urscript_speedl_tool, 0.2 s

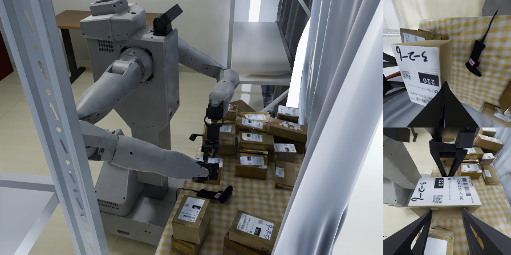R 66 924 1029, 16 63 76, 98 -2 -19, 58. L 87 937 1121, -8 89 -45, 17 46 87, 0. Base. Camera 1225, 0 56 83, 100 0 0

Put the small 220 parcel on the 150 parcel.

speedl(in_tool([-0.046, -0.027, -0.088, -0.18, 0.01, 0.12]), a=5) # right
rq_move(87) # right
speedl(in_tool([0.005, -0.097, 0.029, -0.02, 0.10, 0.18]), a=5) # left
rq_move(255) # left
set_base([0.000, 0.000, 0.00])
